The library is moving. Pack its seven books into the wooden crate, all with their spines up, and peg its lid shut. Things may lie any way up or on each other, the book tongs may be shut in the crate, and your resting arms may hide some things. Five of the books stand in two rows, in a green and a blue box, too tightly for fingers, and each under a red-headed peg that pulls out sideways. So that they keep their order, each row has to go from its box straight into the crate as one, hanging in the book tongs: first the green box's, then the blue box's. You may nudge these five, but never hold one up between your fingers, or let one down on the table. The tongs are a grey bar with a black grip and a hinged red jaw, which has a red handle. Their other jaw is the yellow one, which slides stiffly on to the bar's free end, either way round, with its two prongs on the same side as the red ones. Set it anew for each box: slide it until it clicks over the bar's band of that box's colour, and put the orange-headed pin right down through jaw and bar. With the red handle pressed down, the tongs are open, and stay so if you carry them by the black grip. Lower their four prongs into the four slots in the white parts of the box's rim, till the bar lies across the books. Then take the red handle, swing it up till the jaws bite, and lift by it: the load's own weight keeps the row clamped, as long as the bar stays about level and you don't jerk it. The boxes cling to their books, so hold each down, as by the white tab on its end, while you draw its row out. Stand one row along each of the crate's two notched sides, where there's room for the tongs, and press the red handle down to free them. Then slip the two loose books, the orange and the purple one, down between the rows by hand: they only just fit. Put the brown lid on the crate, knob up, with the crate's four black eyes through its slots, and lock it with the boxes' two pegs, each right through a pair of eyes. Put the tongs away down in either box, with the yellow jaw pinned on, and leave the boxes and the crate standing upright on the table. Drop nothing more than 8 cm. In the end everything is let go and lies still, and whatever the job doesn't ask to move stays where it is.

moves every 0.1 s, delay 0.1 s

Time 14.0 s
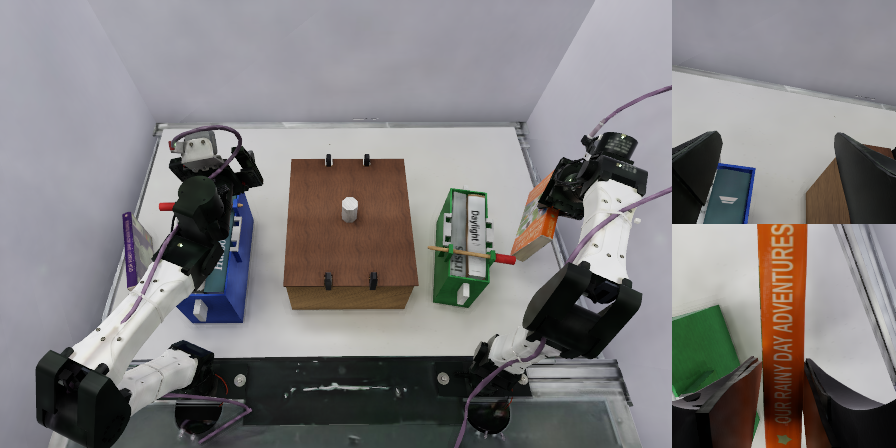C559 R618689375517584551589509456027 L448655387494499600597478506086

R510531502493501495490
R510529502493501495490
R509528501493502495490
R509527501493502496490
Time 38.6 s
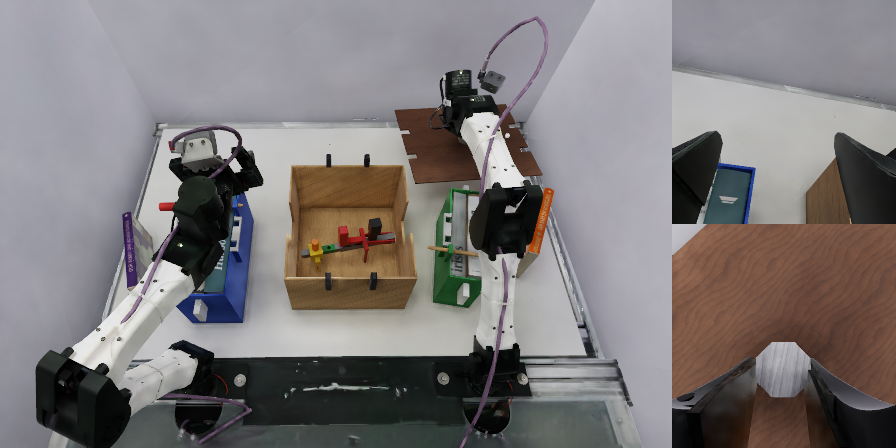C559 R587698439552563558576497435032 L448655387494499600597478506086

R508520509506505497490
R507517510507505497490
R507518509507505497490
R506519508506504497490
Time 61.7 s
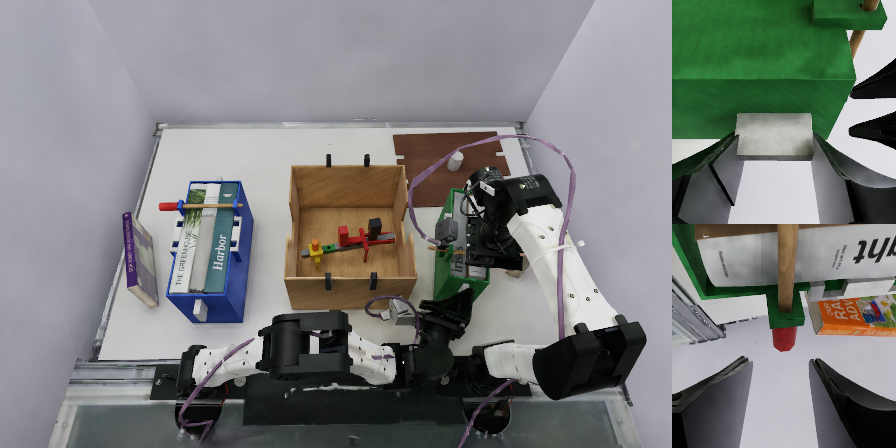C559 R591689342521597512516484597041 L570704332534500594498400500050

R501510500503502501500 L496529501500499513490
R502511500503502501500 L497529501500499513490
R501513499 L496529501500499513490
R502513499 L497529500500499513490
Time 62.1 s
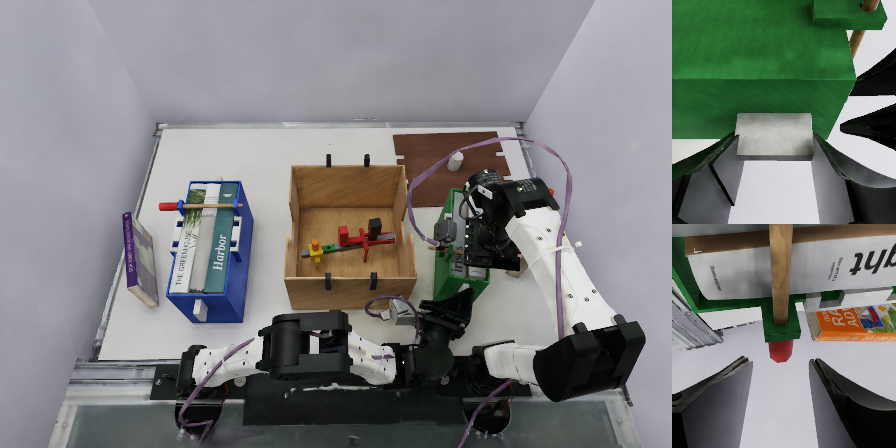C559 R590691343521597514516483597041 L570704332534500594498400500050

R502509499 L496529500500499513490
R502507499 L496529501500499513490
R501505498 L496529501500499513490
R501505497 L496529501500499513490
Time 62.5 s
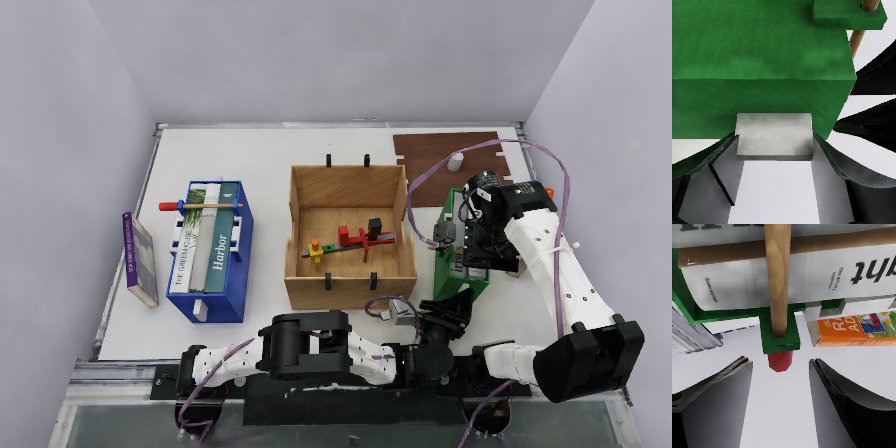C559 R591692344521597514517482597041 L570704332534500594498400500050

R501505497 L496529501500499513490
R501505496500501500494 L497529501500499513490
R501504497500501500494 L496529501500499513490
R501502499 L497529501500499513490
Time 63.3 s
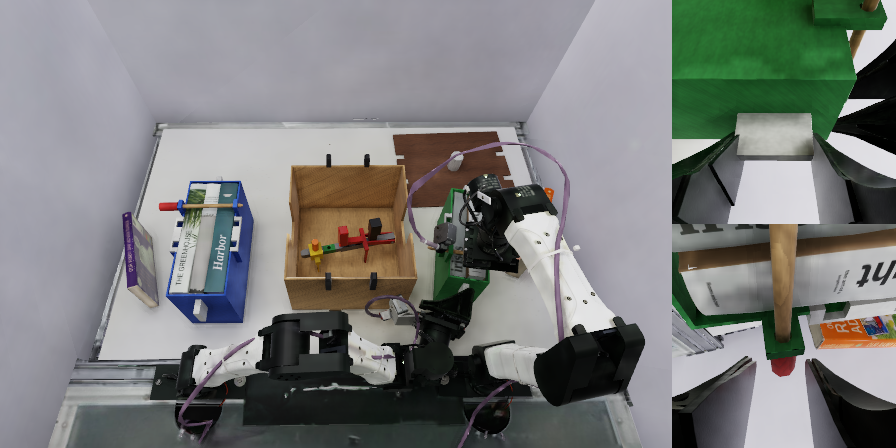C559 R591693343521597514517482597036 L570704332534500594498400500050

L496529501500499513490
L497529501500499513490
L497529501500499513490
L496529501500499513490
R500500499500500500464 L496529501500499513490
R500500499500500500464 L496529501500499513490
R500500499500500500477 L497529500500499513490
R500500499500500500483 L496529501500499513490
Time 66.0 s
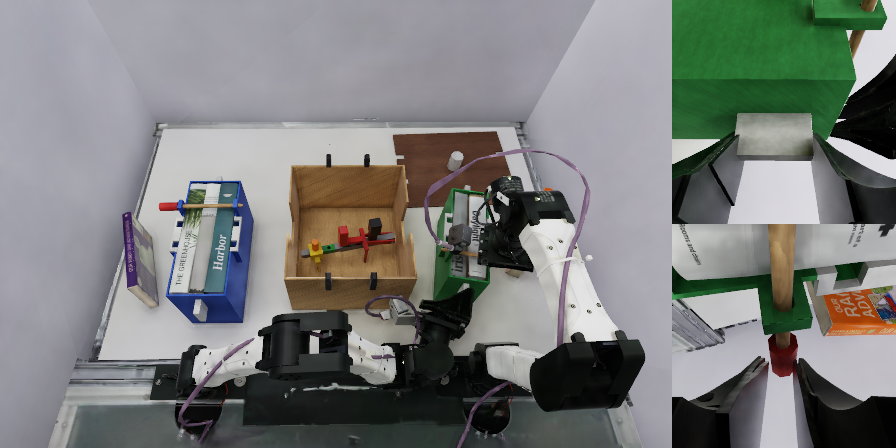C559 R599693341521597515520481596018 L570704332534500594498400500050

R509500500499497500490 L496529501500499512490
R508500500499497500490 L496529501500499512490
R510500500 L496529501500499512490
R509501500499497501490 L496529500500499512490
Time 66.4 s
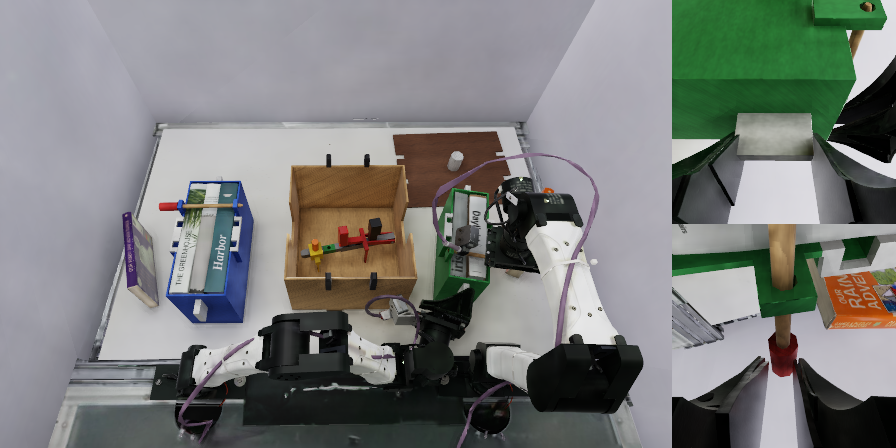C559 R602693340522597514520482596018 L570704332534500594498400500050

R509501500499497501490 L496529500500499512490
R508501501499496501490 L496529501500499512490
R505501502499496501490 L496529501501499512490
R501501503500495502490 L496529500501499512490
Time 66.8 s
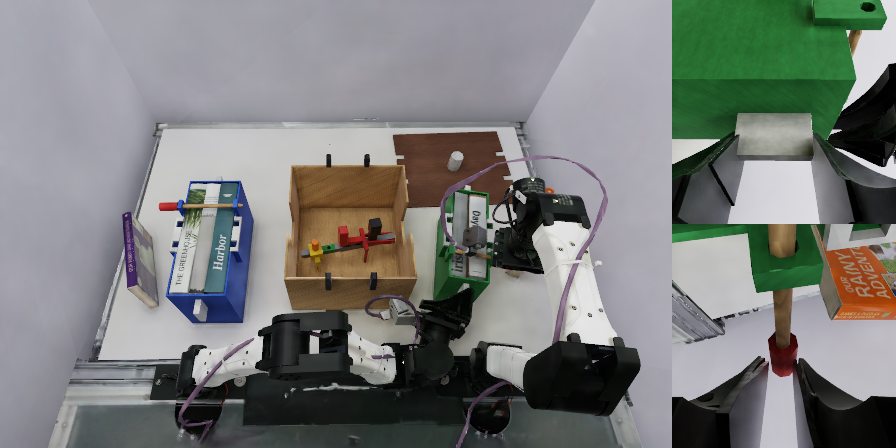C559 R606693339522597513521483596018 L570704332534500594498400500050

R498501503500496502490 L496529500500499512490
R498501503500496502490 L496529501500499513490
R497501503500496502490 L496529500501499512490
R497501503500496502490 L496529501501499512490
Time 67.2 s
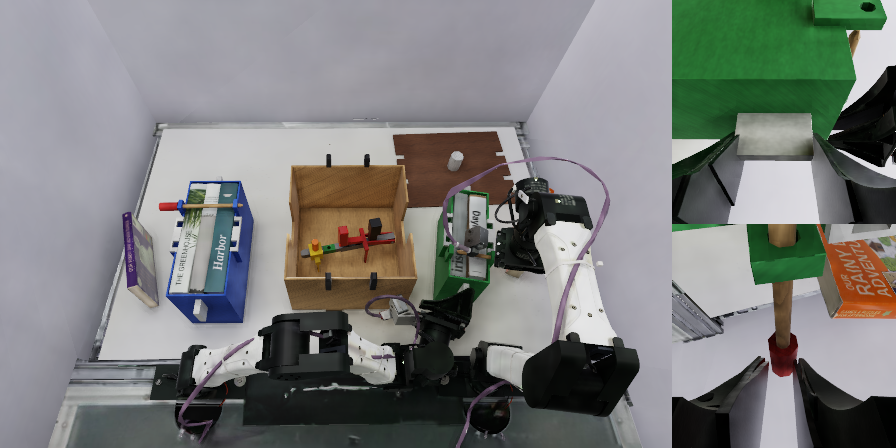C559 R606693339522597513520483596018 L570704332534500594498400500050

R497501503500497501490 L496529500500499512490
R498500502 L496529501500499513490
L496529501501499512490
L496529501501499512490
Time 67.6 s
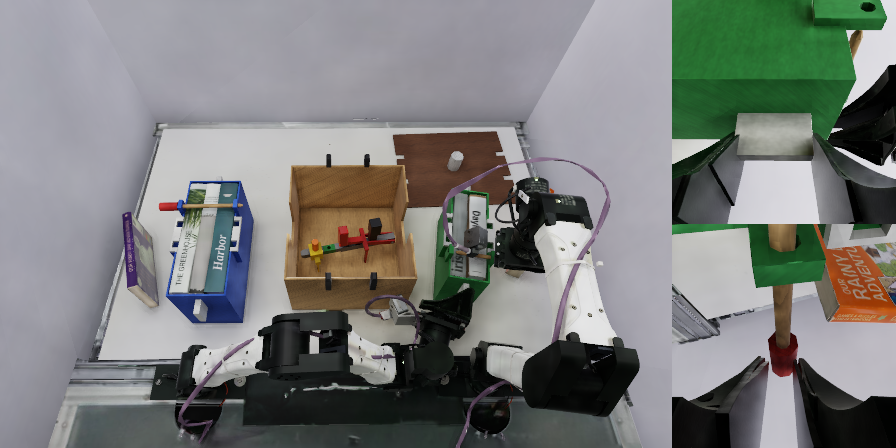C559 R606693340521597513518483597018 L570704332534500594498400501050

L496529500501499512490
L496529500500499513490
R507500499499500501490 L496529501500499513490
R513500498497500501490 L496529501501499512490
R519500497496500501490 L496528500501499512490
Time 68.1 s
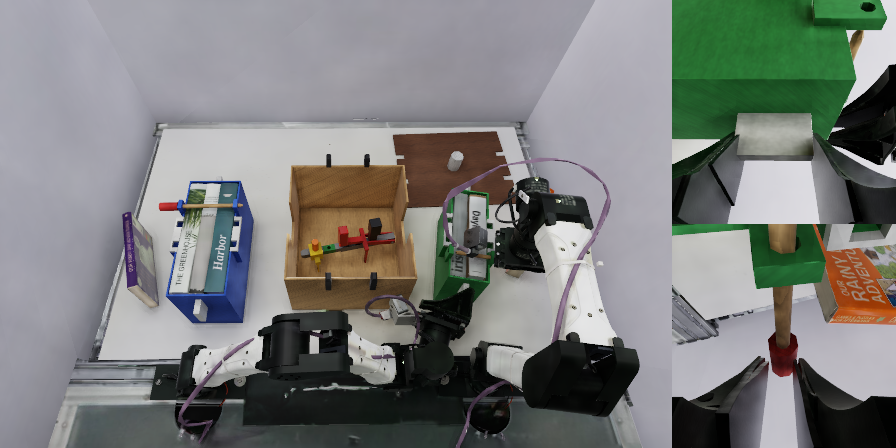C559 R607693340520597513518483597018 L570704332534500594498400501050

R522500497495499500490 L496528500501499512490
R522498497494498500490 L496528501500499512490
R523497498494498500490 L496528500500499512490
R523495498494498500490 L496528500501499512490
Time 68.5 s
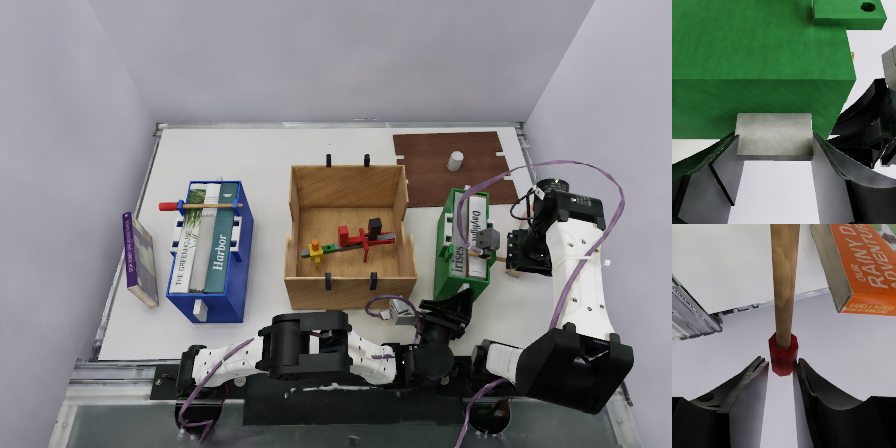C559 R613694338519598509520488597017 L570704332534500594498400500050

R523495498493498501490 L496528501501499512490
R523495498492498501490 L496528500500499512490
R522495498491498501490 L496528500500499512490
R521495498492498501490 L496528501501499512490
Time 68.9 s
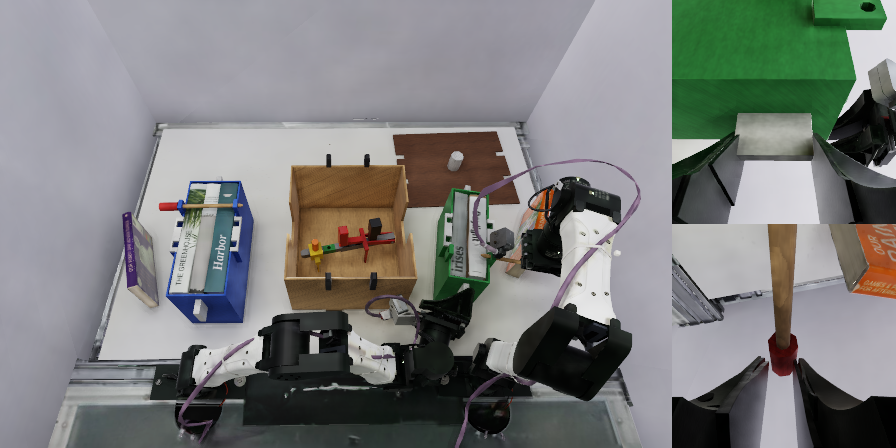C559 R620694337517598501519495598017 L570704332534500594498400501050

R519495498493498500490 L496528501501499512490
R517494497494499500490 L496528500500499512490
R512494498495499499490 L496528500500499512490
R512494497495500499490 L496528501501499512490
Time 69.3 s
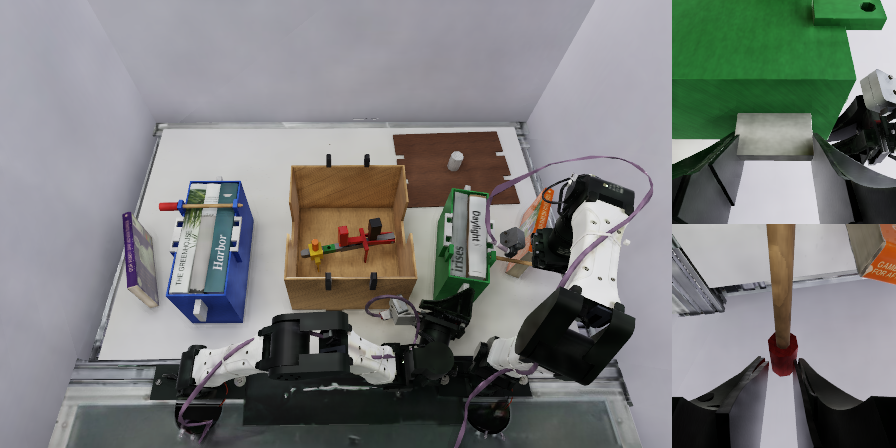C559 R624694337515599497518501598017 L570704332534500594498400501050

R512494497495500499490 L496528500501499512490
R514494495494500499490 L496528500501499512490
R514495495494500499490 L496528500500499512490
R512495494494500499490 L496528501500499512490
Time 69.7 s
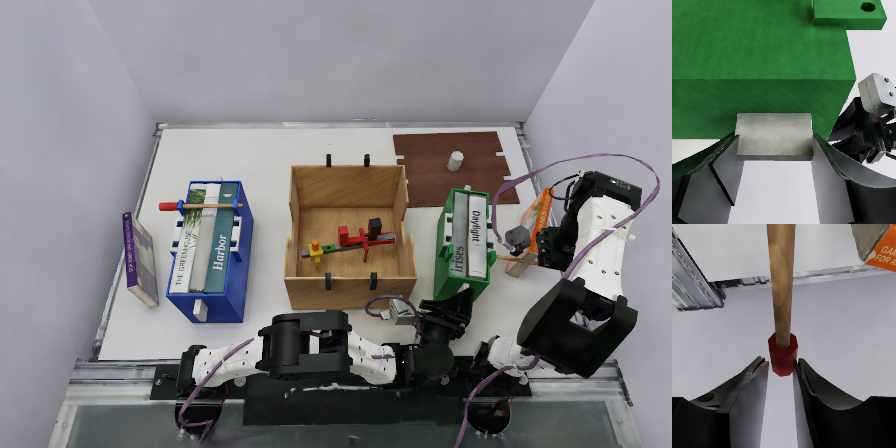C559 R627694337515599495518503598017 L570704332534500594498400501050

R509495495495500499490 L496528500501499512490
R506495495495500499490 L496528500501499512490
R505495495496500499490 L496528500501499512490
R504495495496500498490 L496528500501499512490
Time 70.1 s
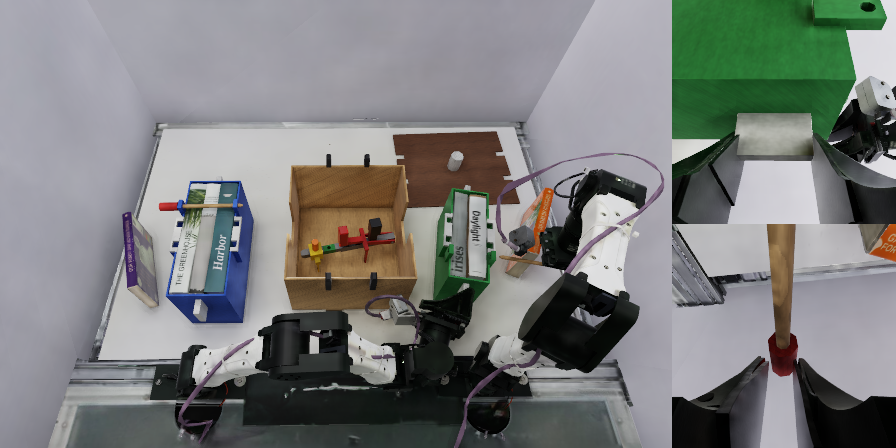C559 R628694337514599493517504598017 L570704332534500594498400501050

R504495495496501498490 L496528500500499512490
R503496496497501499490 L496528500500499512490
R502497497 L497528500501499512490
R501499497 L497528500501499512490
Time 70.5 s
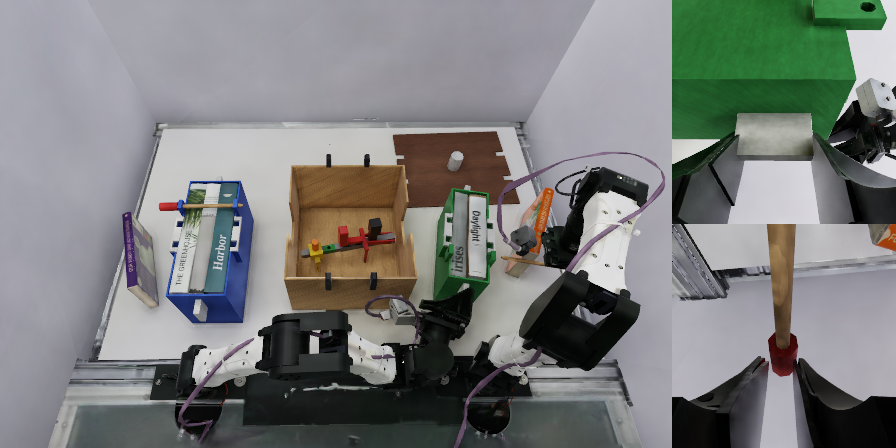C559 R629693336516598491517507598017 L570704332534500594498400501050

R500499498 L497528500501499512490
L497528500501499512490
L497528500501499512490
L497528500500500512490
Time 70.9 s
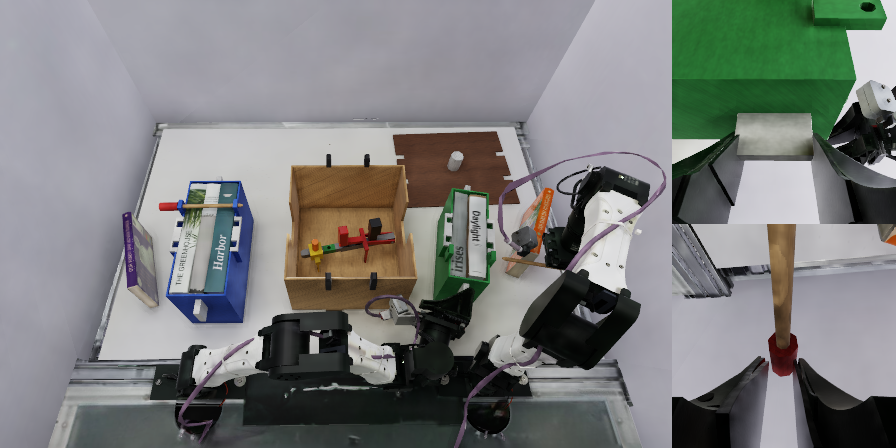C559 R629693335515598489518508598017 L570704332534500594498400501050

L497528500500500512490
R501498495501508500490 L497524500500499511537
R502496489501516500490 L497520500500499509537
R502495484502524501490 L498516500500499507535
R501496481502529501490 L500499500500500499500
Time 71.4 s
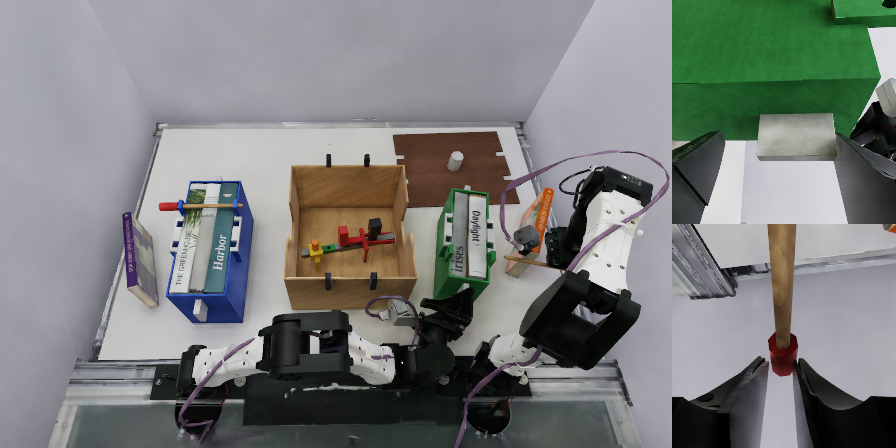C559 R630692333515598489527506596017 L569709332534503594506400501086

R498498481502530501490 L501492500500500496500
R495499483502531502490 L502488500500500494500
R494499485503531501490 L501486498500499493500
R494500486503532501490 L500483495500499492500
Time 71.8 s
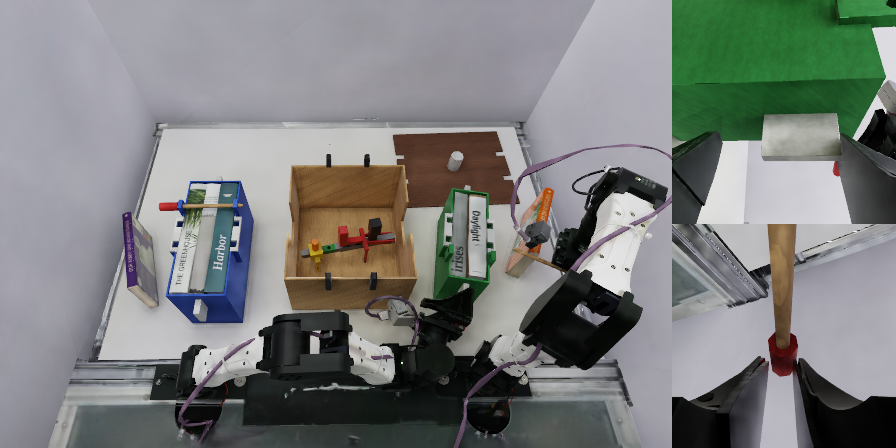C559 R630690327513598486552505585017 L569709332534503594506400501086

R494501487504532501490 L497483488500499492500
R494502487504532501490 L495484481500500492500
R494504489504532500490 L491483474500499493500
R494505490504532500490 L489483466500499494500
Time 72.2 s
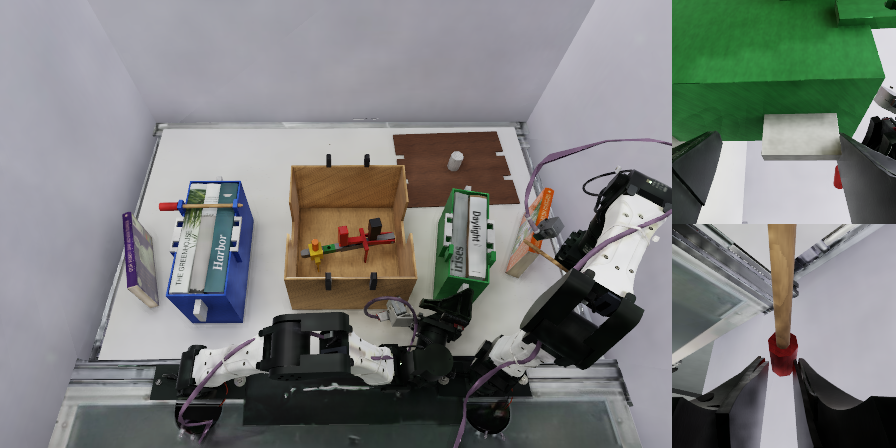C559 R629690322510598485574502567017 L568709331534502594504400501086

R494507492505532500490 L489471467503500503500
R494509492505532500490 L490459472505500511500
R494511492506532499490 L490447482507500518500
R494513492506532499490 L490436490507500520500
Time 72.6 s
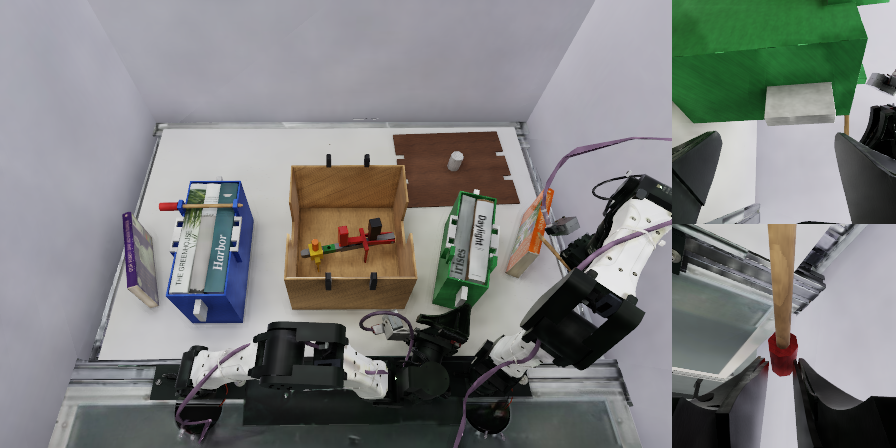C559 R628690318508599486590499543017 L565707323535503594517401497087

R493518491506532498490 L489431496508500521495
R492520491507532497490 L488436497509500523495
R491524492507530496490 L489444500509501525494
R491526494507529495490 L490448502510501526500
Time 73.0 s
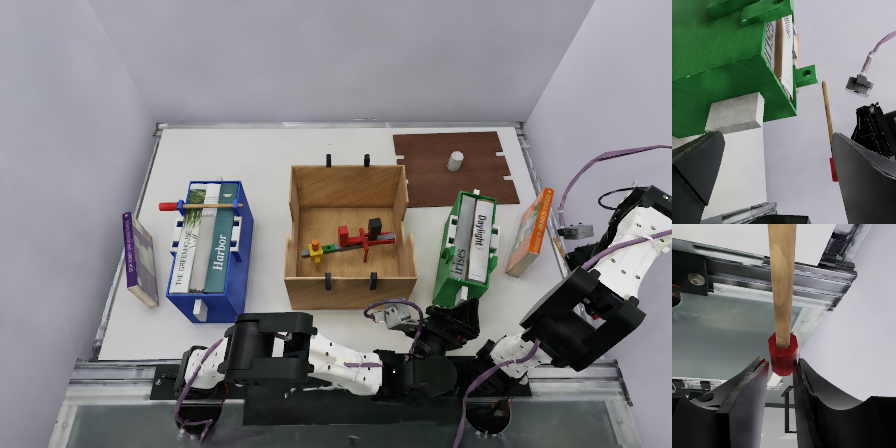C559 R626695314505599484599497516017 L562691323535504594539408490082

R492526497506524496490 L490447505509502526500
R493526500505520497490 L491439508509502524500
R494527503504517498490 L490436511509503523500
R494528503503516498490 L488437516509503522500
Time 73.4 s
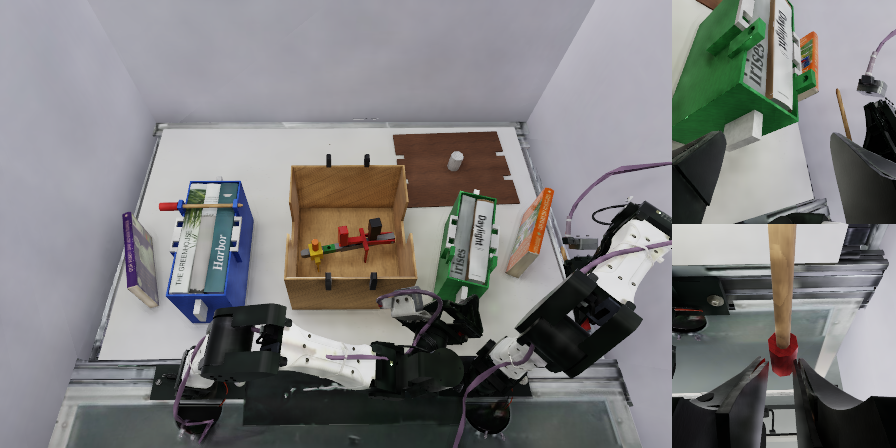C559 R623702312504599484600495496017 L559683324535507593565426481080

R494530503503515499490 L485444522508504523494
R494531503502514500490 L483449524508505523494
R494533504502513501490 L481453528507506523493
R494534504502512502490 L480455531506506523500
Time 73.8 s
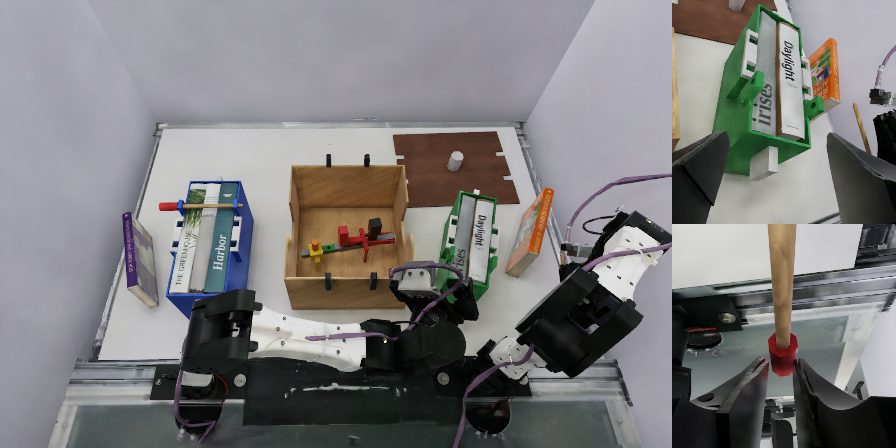C559 R621708311503598482599495485017 L554675332536511593582449474074

R494536504501512502490 L480456533505507522500
R493536504501511502490 L479457535504508521500
R495527505502509501490 L486463523503507513500
R495526505502508501490 L485464522503507512495
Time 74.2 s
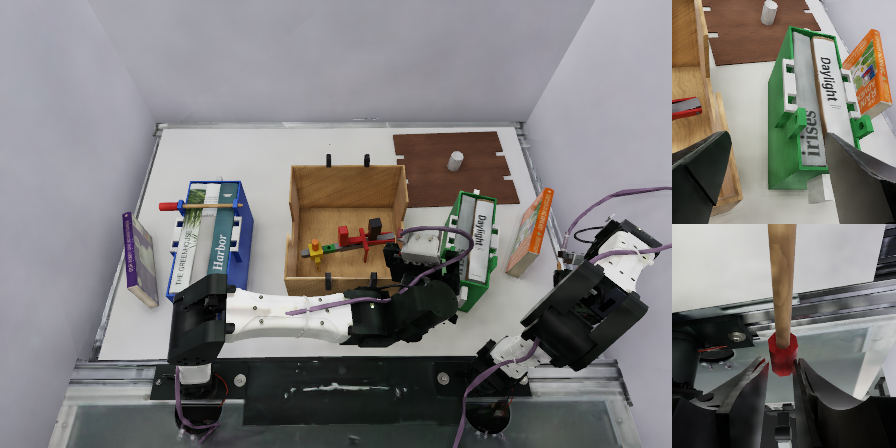C559 R620716311499598480597497477017 L546672343535519592592475470072

R495526505502507501490 L485465524503508512495
R494525503502506502490 L488464520503507508500
R494531502502505502490 L485460526503507508500
R495534503502504501490 L483458529503508508500
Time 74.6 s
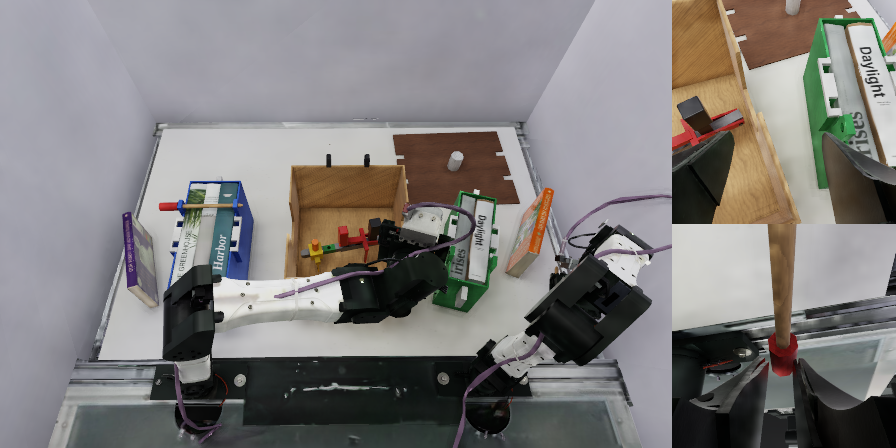C559 R619721312497598480596497473018 L541673351535528589593494465068

R495533503502504501490 L486458524503508506500
R496530503502504501490 L482460527503508507495
R498525505503503500490 L481461527503509508495
R498522504504502500490 L484462524503509506500
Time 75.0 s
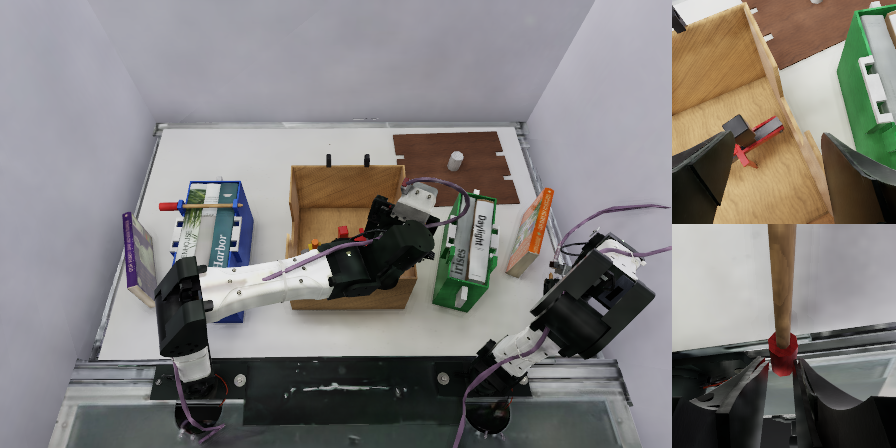C559 R619728312497598479596497472018 L534673359535536586591510459064

R496517503503502500490 L480461526504508507500
R495513502503502500490 L477461525504509508500
R495510501502502501490 L478460522505509507500
R494509501502502501490 L473460520505508507493
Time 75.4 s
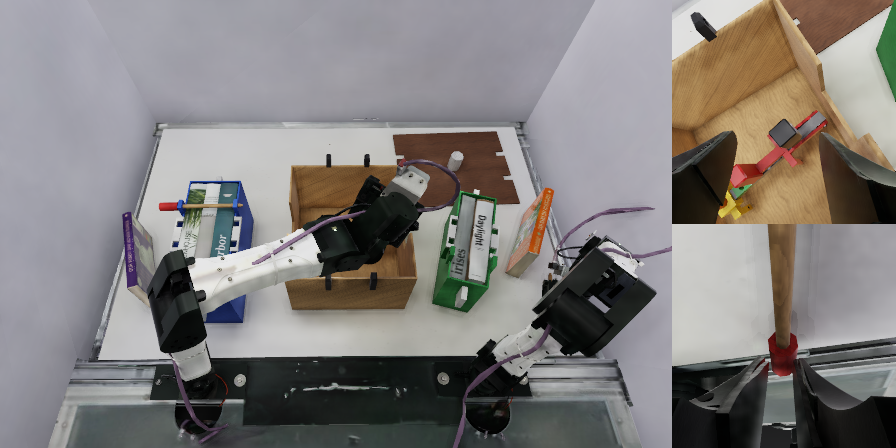C559 R620731312498598481596497471018 L524674368533545583585525453064

R494508500 L470460518505508507493
R493508500 L471460516505508506495
R494506500 L467460514505508506500
R497504501 L465460513505508507500
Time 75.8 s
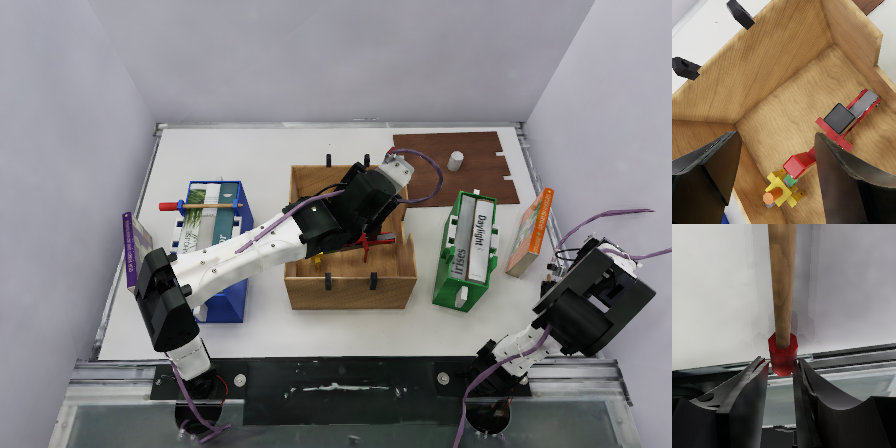C559 R618732312496598481595498470018 L512674373529553580577537447057

R499502502 L463461511505509508500
L462463509504509508493
L461466508504510509493
L461468507504510509495
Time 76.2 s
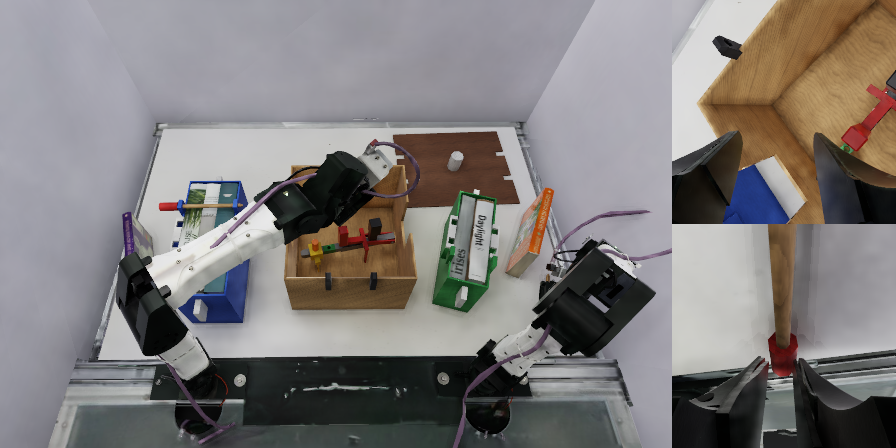C559 R618733313496598482595498469018 L498672376525560576566546441051

L475469505505508504500
L475472503505508505500
L473474502504509506500
L464476503504509509500
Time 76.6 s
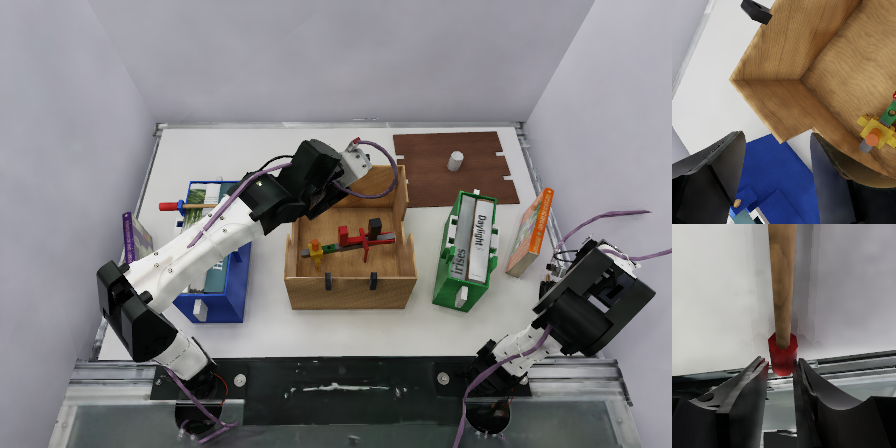C559 R618733313496598482595498469018 L487670376523565572556552435051

L472476504505506505500
L472478502505507506493
L472482500504508507493
L464485501502509510495
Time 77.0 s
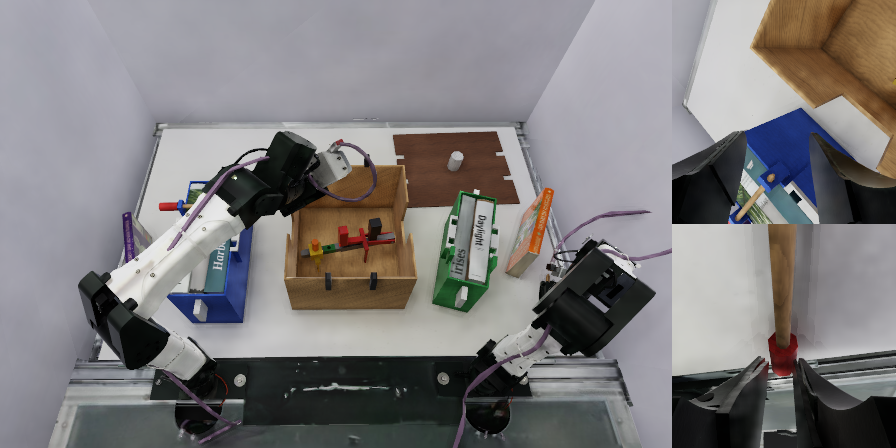C559 R618733313496598482595498469018 L476669376519570569546556431045

L470484503503506507500
L470483502503507507500
L471485500503507507500
L464487500502508509500
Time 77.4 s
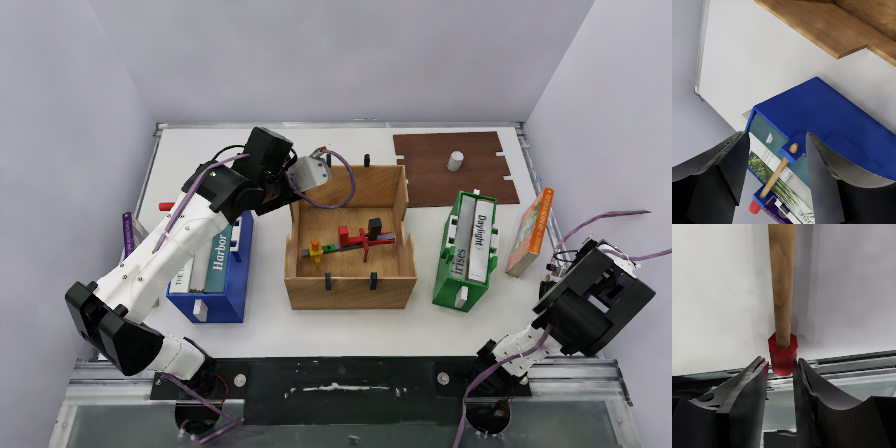C559 R618733313496598482595498469018 L464670375513575565536557426044

L469486501503506507500
L469488500502506507500
L469490500502506507500
L463494500501505508500
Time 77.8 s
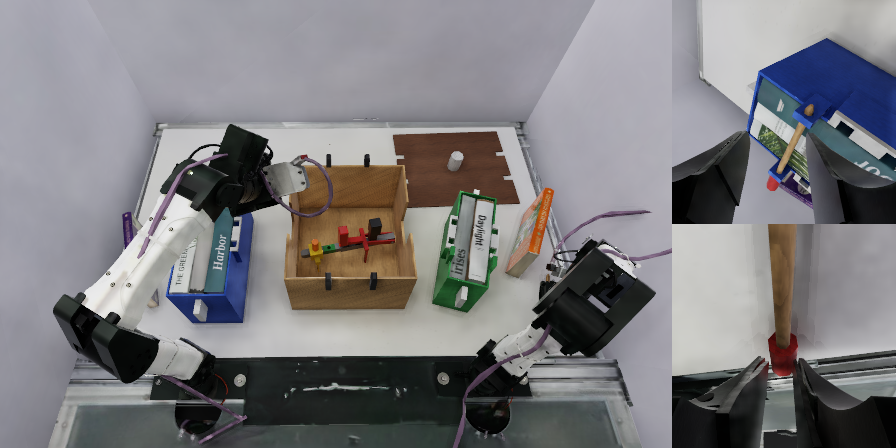C559 R618733313496598482595498469018 L451671374507579561527557422044

L470491502502505506500
L471492502502505507500
L470493502502506507500
L463496502501505509500
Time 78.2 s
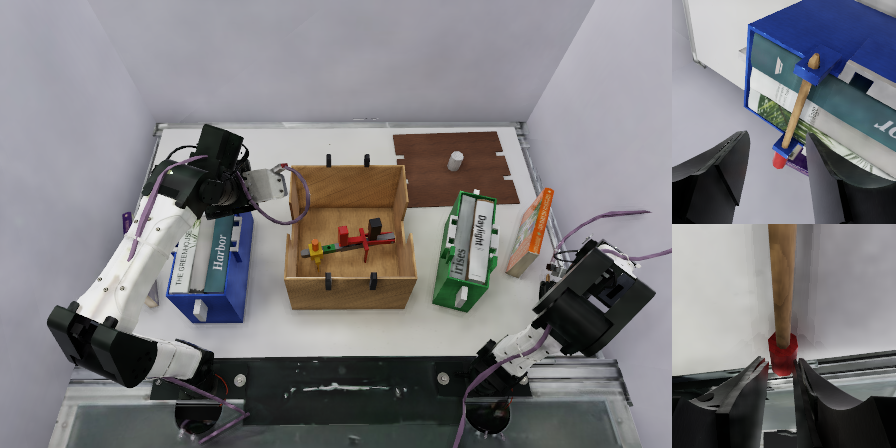C559 R618733312496598482595498469018 L439673372500583555520554418044

L470494502503504507500
L471493503503505507500
L471495503503505508500
L467495503502504509500
